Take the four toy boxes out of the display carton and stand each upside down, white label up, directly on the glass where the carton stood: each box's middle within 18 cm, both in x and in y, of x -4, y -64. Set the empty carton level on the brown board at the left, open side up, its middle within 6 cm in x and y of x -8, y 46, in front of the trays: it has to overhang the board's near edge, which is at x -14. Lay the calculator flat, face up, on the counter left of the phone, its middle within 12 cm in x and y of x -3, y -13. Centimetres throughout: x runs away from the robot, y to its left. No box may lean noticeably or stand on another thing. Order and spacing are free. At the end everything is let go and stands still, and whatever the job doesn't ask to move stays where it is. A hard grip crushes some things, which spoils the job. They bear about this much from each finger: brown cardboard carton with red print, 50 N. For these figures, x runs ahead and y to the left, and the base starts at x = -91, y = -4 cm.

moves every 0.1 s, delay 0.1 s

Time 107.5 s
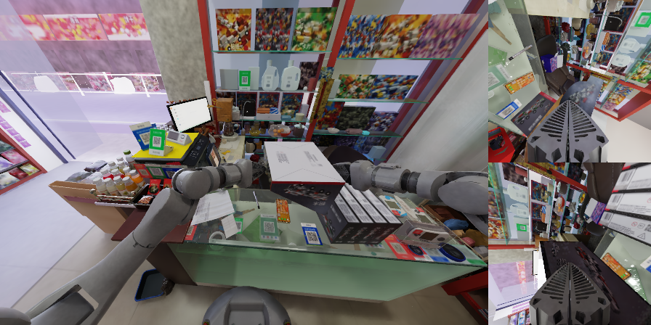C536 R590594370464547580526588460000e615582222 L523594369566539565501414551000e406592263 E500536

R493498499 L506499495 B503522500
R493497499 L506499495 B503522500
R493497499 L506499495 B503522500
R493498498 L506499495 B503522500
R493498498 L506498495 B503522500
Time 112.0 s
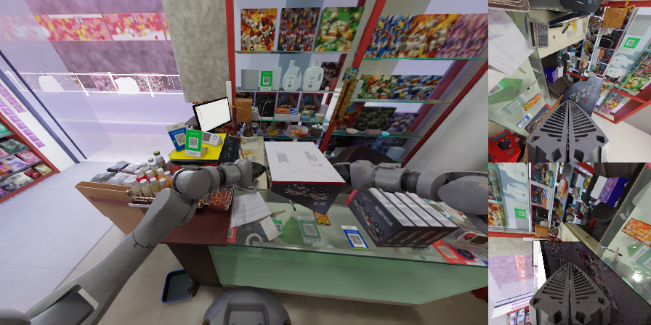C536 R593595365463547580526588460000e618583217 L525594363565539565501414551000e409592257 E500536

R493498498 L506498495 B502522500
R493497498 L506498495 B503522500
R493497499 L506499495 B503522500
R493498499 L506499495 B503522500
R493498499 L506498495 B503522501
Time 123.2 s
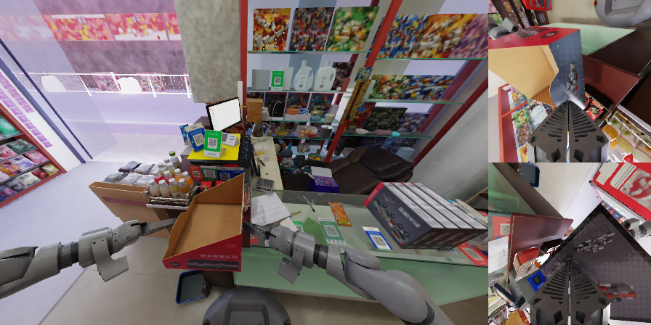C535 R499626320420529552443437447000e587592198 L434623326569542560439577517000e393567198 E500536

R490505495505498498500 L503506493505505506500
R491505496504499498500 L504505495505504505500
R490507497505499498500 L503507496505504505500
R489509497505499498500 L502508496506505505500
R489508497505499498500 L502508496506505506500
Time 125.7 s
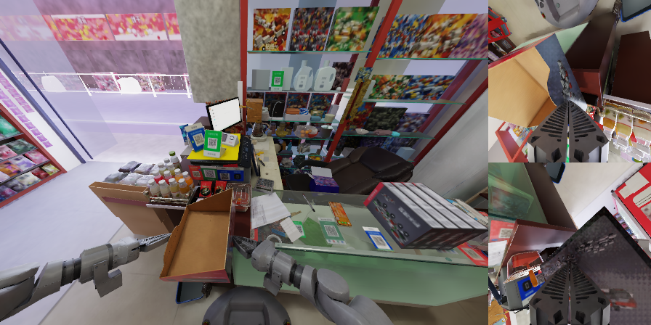C535 R488646317423532556436462434000e585592195 L425643321561553559421543543000e387554197 E500536

R495497500501500501500 L506500499e496495504
R495497500 L507499500501501499500e496494504
R495497500 L507499499
R495498501501500501500 L507500499501502499500
R495498501 L507500499
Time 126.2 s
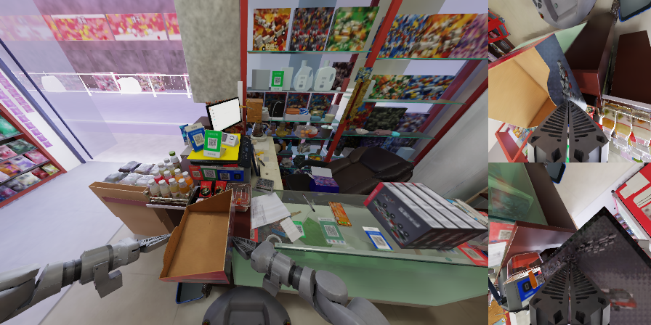C535 R488648317424532556435462434000e584592195 L425644321560553560420541544000e387553198 E500536

R496497501e504500503 L507499499501502500500
R496497501502500501500e504500503 L508499500
R496497500 L508499500
R496498500 L507499499e496495504
R495497500 L507499500e496495505
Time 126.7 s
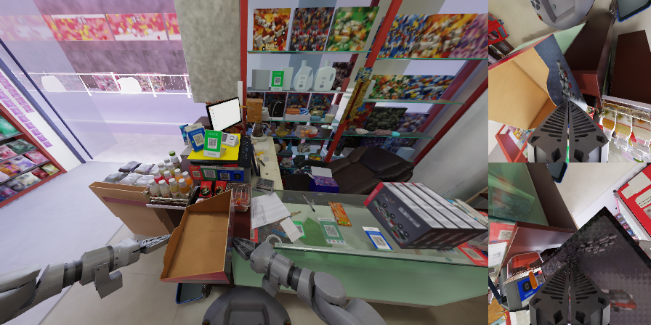C535 R488649317424531557435463434000e585592195 L425645321560553560420540545000e386553199 E500536

R495497500 L507499499
R496496500 L508498499
R496495500 L508497499
R496495501 L508497500
R496495501 L508497500
R496495500 L508496500
R496495500 L508496500
R496495500 L508496500
R496495500 L508496500
R496495500 L508496500
R496495500 L508496500
R496495500 L508496500
R496495500 L508496500
R496501502500499501500 L508502502500501499500
R496506503499499501500 L508508503499501499500
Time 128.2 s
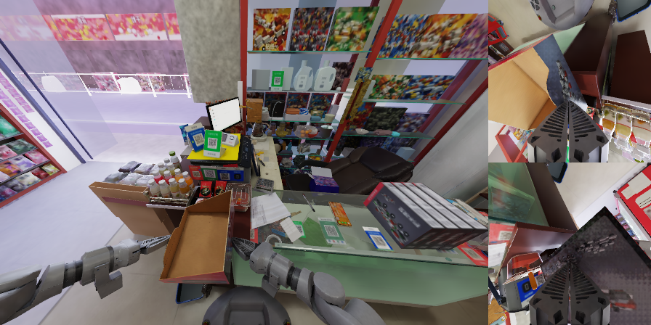C535 R487650317424532557435464433000e585592196 L425646320560554560420540545000e385552200 E500536

R496509504498500501500 L507511505498501499500
R495507503498500502500 L506509505
R495508503498500502500 L506509505498501499500
R495509504498499502500 L506511505
R495509504498499502500 L506511505498501498500
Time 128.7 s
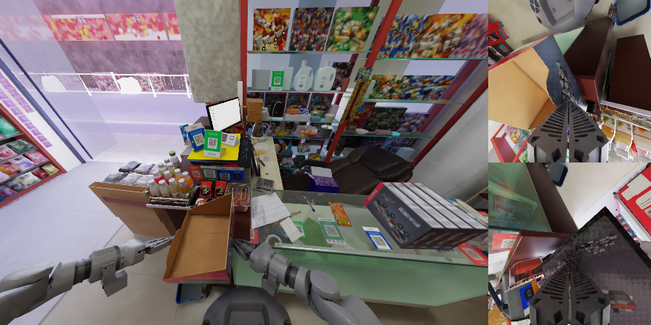C535 R488656319424534556434462435000e583594198 L425652322559556558420541543000e384554204 E500536

R494507504498499502500 L506509505e495502515
R494506504498500502500 L506507506498502499500e495501515
R495505505 L507506507
R495504504498499502500 L507506507
R494502504 L506506505499501499500
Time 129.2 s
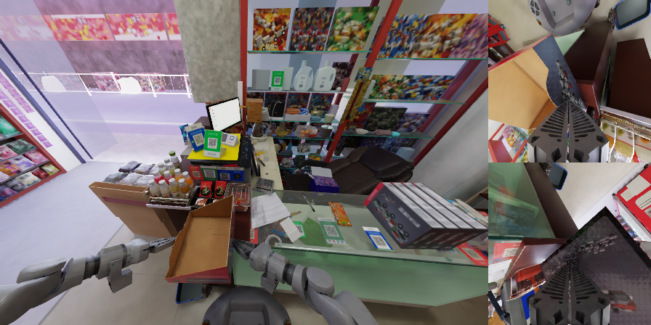C535 R488662321424536555435460436000e582597202 L425658324560558556420542542000e383556209 E500536

R494501504 L506504505
R494500504 L506502505
R494497506 L506501506
R494496506 L506500506
R494496505 L506500506
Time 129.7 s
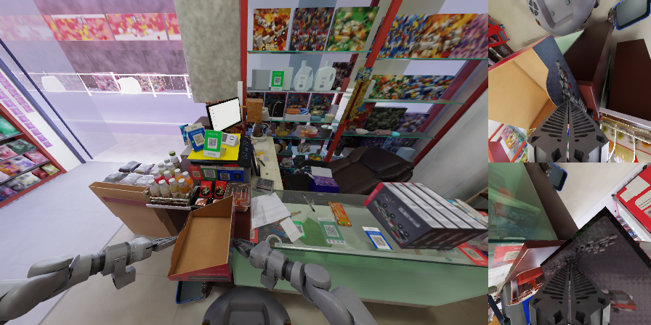C535 R488665323424536554435459436000e581598205 L425661327560558555420542542000e383558212 E500536

R494496503 L506499504
R494496503 L506499503
R494496503 L506500503
R494496503 L506500504
R494496502 L506500503
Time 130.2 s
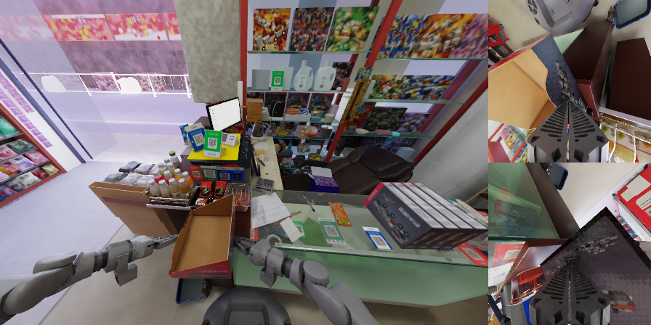C535 R488665326424536554435459436000e580599206 L425661329560558555420542542000e383559214 E500536

R494496502 L506499503
R494497502 L506500502
R494497501 L506500502
R494496501 L506500501
R494497501 L506500501
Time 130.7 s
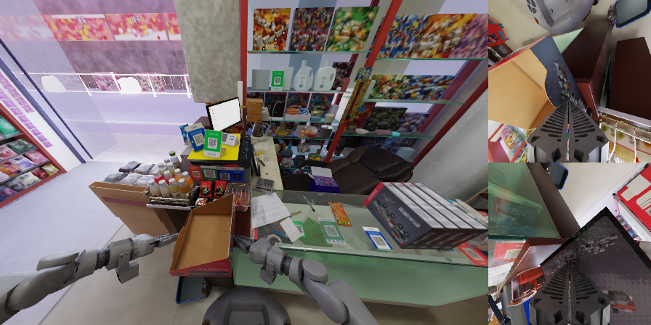C535 R488665327424536554435459436000e580600208 L425661331560558555420542542000e383560216 E500536

R494498501 L506500501
R494498500e503501504 L506501501
R495498500e503501504 L507501501
R496499500 L507501500
R496500500 L507501499
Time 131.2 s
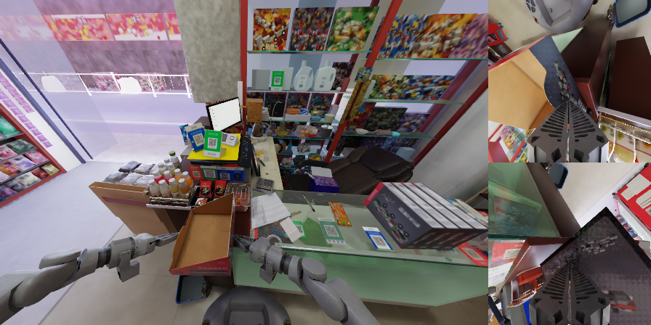C535 R488665328424535554435459436000e580600209 L425662332560558555420542542000e383560217 E500536

R496500499 L508502499
R496500499 L508502499 B502502506
R495500499 L507501499 B502501508
R495500499 L507500498 B502501506
R495499498 L507500498
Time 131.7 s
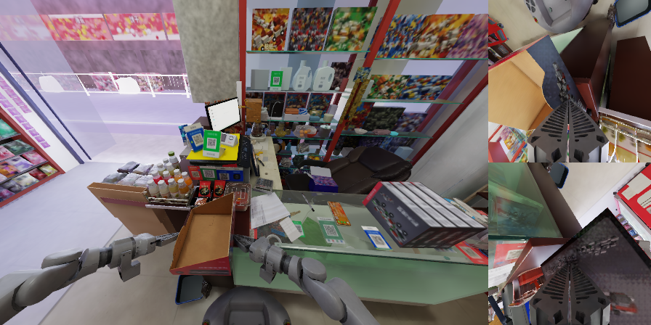C535 R488666328424535554435459436000e580600209 L425663332560558555420542542000e383561217 E500536

R495499498 L507500498
R495499498 L507500498
R495499498 L507500498
R495499497 L507500498
R495499497 L507500498
R495499498 L507500498
R495499498 L507500498
R495499497 L507500498
R495499497 L507500498
R495498498 L507500498
R495498497 L507499498
R498497500 L504498500
R501496502 L501498502
R506496502499500501500 L496497502
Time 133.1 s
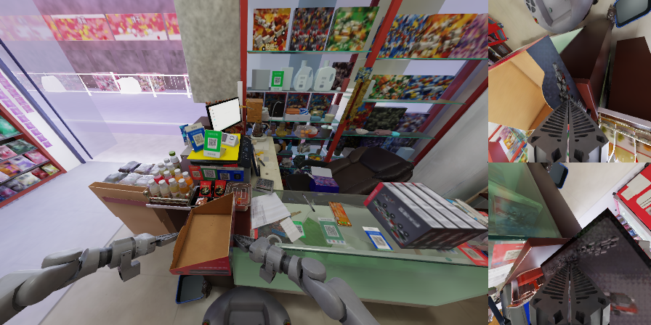C535 R488666328424535554436458436000e581600210 L425663332560558555420543542000e383561217 E500536

R511496503 L492497503
R512498501 L491497504
R511496500497501501500 L492492503
R510493500496503502500 L492487500
R510492499496503502500 L494487496
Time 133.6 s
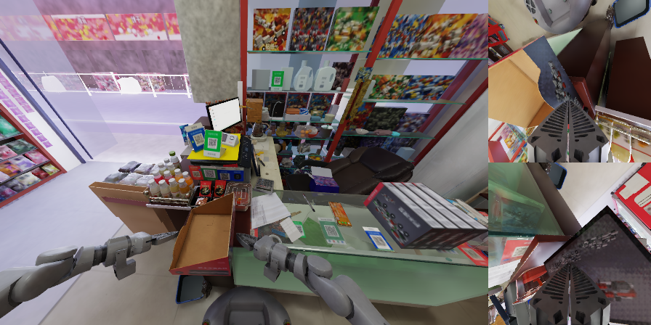C535 R492664329424535554436456438000e583600209 L420661333560558555420543543000e382560219 E500536

R510493498496503502500 L496489495e495485500
R510493498496503502500 L495489495e495485501
R510493498495503503500 L492488496
R510492498495503502500 L493488495
R508495499497502501500 L498492495
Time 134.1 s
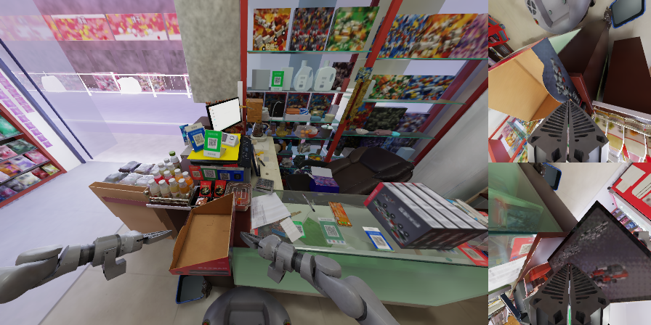C535 R497659328425536555435449444000e584598206 L416655331560558555420543543000e380554218 E500536

R503498499 L502497497
L503498499
L503497500
L503498501
L504498501
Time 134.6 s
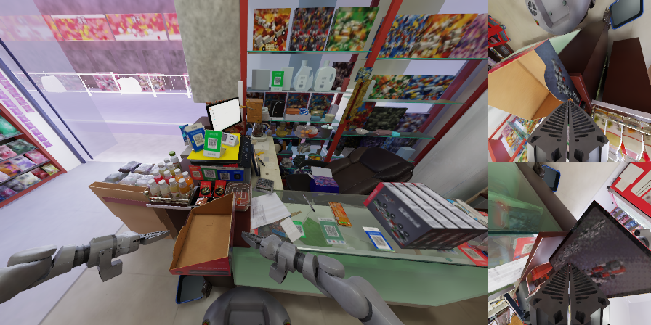C535 R498659328425537555434447446000e585597205 L415654330560558555420543543000e380553217 E500536

L504498501
L503499501
hold
hold
hold
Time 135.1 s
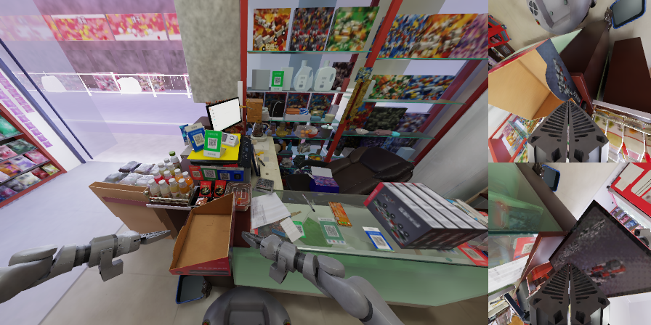C535 R498658328425536555434447446000e585597205 L415654330561558555421543543000e380553217 E500536

R504500504494504504540 L500499499499500499540
R507499508489509509540 L499498499499500499540
R507499509487511510528 L497497499500499500540
R507500508487511510505 L496497500500499501526
R507499508487511511500 L497499497500500500517
R507499508486511511500 L497499498500500500507
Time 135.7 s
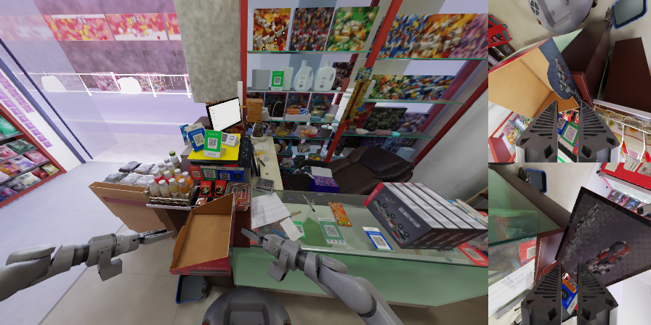C535 R502657332429536560437429468038e580599204 L415652330561557554421544543055e380552216 E500536

R508501507486511510500 L496498499e497491502
R507500508487511510500 L497497499e497490502
R506499508487511511500 L496499498
R507499508486511511500e486503502 L496499498
R507500508486511511500e486503503 L497497499
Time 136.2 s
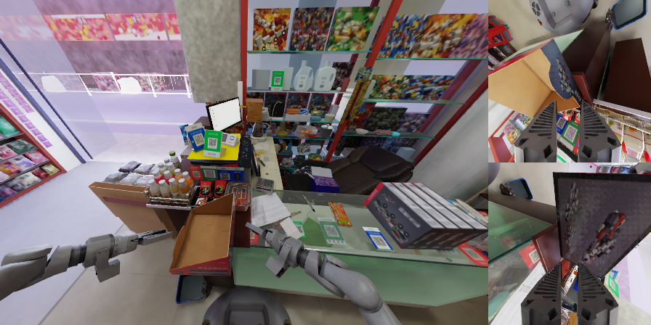C535 R506656336434538565449414499038e571600204 L415651329561557554421544542058e379550217 E500536

R508500509487510510500 L498496499
R507499510487510510500 L498497499
R507498511487511510500 L498498498
R507498511487511510500 L498498498e498492501
R507498511487511511500 L498497498e498491502
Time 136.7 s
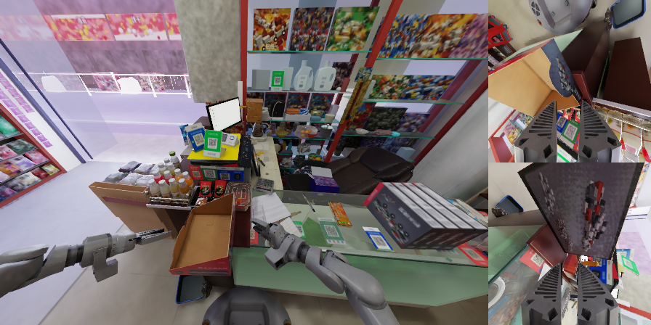C535 R510655340439542567468410528038e563601206 L414650328561557554421544543058e379549216 E500536

R508498511487511511500 L496498498
R509498512487512510500 L496498498
R510498513487512510500 L497498499
R509497514488512511500 L498498499
R509498514488513511500 L498497499
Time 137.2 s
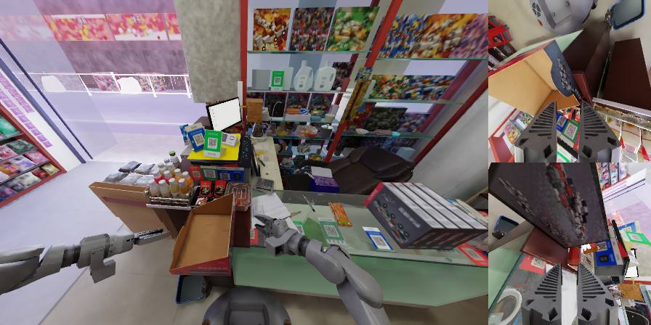C535 R514654344443547567493416553038e553602208 L413649328561558554421544543058e378546216 E500536

R509498514488513511500 L498497498
R508497514489513512500 L498497498e498492501
R508498514490513513500e489499503 L498498498e498491501
R507498514491514513500e493498501 L497499498
R506500512491514512500 L496498499
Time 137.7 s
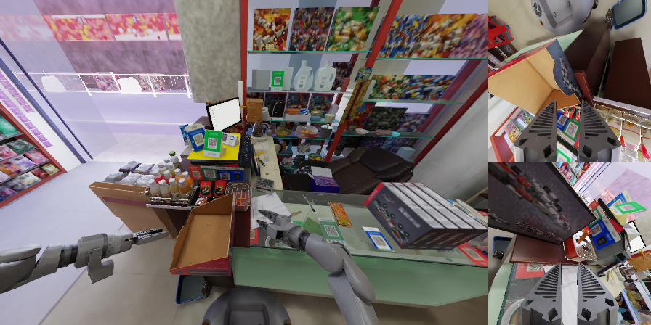C535 R518653351448549570523429567038e545601211 L413647327562557554421545543058e378544216 E500536

R505501511491514512500 L496497499
R504501511491513513500e491498501 L497498498
R503499512491513514500e498499501 L498498498
R506501512491514513500 L498497498
R506500513491514513500 L498498498
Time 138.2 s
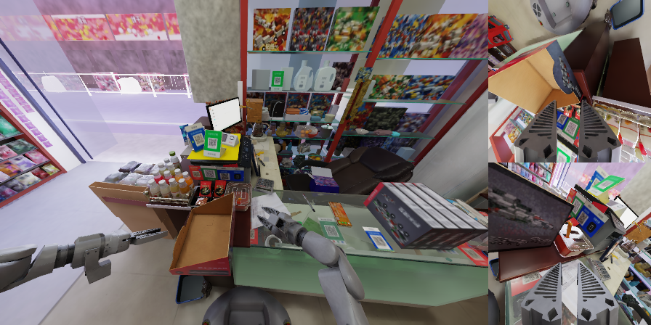C535 R522653356454549574552448568038e540600211 L412646327561557554421544543058e378543216 E500536

R504498513491514513500e494499505 L498498497e499492501
R504498513491514513500e500501504 L498498498e498491502
R507501512491513512500 L497499498
R506500513492513513500 L496498499
R504498513492514513500e492500510 L496497499
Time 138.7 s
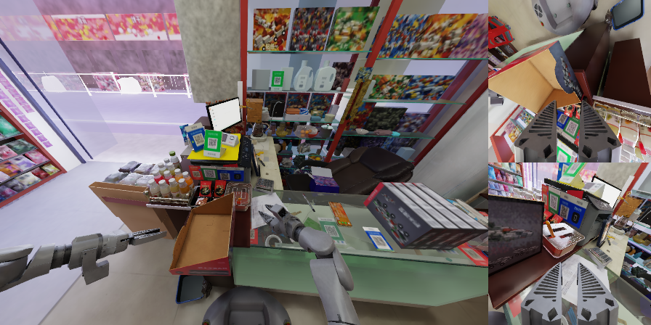C535 R525654362460551576576472558038e536599214 L412644326562557554421544543058e378541216 E500536

R505498513491514513500e497501509 L497498498
R506500512491513512500 L498498498
R505499513492513513500 L498498498
R504498513492514514500e492500516 L498498497
R505498513491514514500e496502516 L498498497
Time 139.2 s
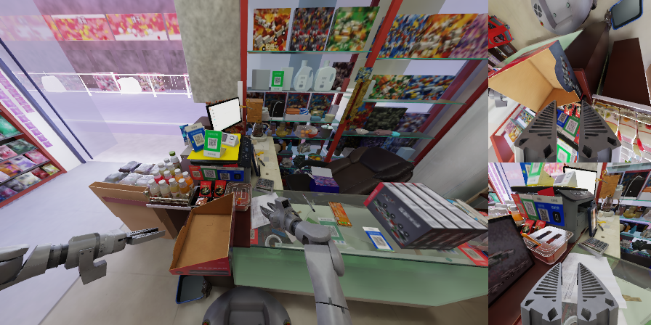C535 R529654367466554577591500540038e530598220 L411643326561557554421544543058e378540215 E500536

R505499512491513512500 L498498497e499492501
R504498514492514512500 L498498497e499492502
R503498514492514514500e489497522 L497499498
R500500514492514514500e492498521 L496498499
R503503514493514512500 L497497500
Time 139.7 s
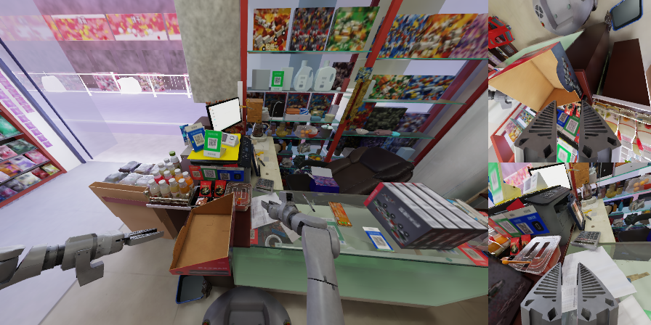C535 R532654373472558576595526516038e525597229 L410642324561557554421544543058e377538215 E500536

R499503515494514514500 L498498499
R498505514494514514500 L498498498
R499504508496508507500 L498498498
R498504508497507506500 L498499498
R496505512497510510500e504503506 L498499498e499493502
